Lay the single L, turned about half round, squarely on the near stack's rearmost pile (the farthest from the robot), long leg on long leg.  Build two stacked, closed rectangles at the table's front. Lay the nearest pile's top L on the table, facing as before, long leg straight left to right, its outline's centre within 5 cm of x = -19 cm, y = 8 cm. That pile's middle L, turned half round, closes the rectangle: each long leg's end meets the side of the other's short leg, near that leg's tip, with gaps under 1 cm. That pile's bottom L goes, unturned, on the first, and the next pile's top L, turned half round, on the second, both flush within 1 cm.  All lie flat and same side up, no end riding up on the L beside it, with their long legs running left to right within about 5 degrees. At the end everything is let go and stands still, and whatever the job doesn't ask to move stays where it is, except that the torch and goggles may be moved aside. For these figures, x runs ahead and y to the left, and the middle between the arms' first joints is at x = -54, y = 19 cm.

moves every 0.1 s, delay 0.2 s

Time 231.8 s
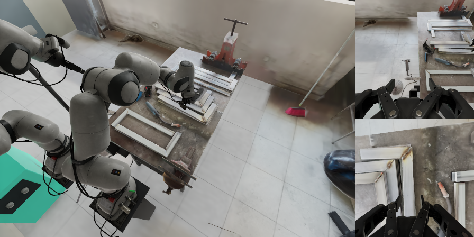C556 R513722426504600500442502418054e440598348 L361646428525586544587500451089e306602286

R500510512500499505500
R500510512500499505500
R501510512500499505500
R499510510500499505500
R497511508500499505500
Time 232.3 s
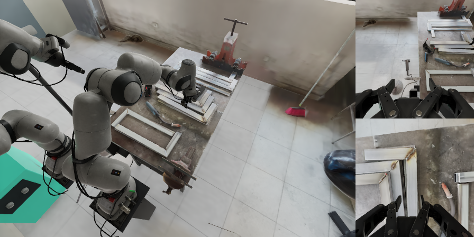C556 R515722428505600499442502418054e441600350 L361646428525586544587500451089e306602286

R495511507501499505500
R494512505501499505500
R493511505501499505500
R495510503500498504500
R497507502500499503500
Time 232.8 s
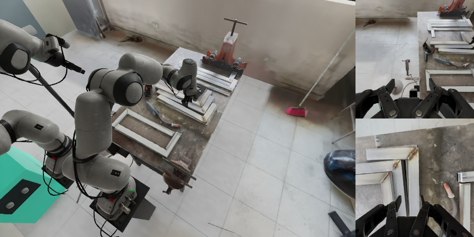C556 R515723430503600500442501418054e442602351 L361646428525586544587500451089e306602286

R499503502
hold
hold
R499498500
hold
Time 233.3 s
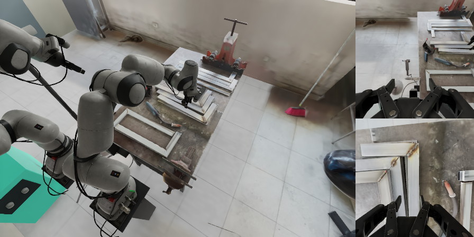C556 R515725430500600500443500418054e443603352 L361646428525586544587500451089e306602286

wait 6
R497512496
R495521493
R495523493
R498527495
R500526497
R502524498
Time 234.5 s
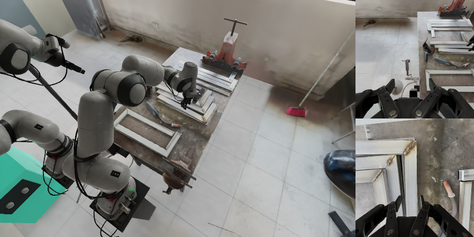C556 R513729429499600499443498418054e443604352 L361646428525586544587500451089e306602286

R503519499
R504516500
R504514501
R504513501
R504513501
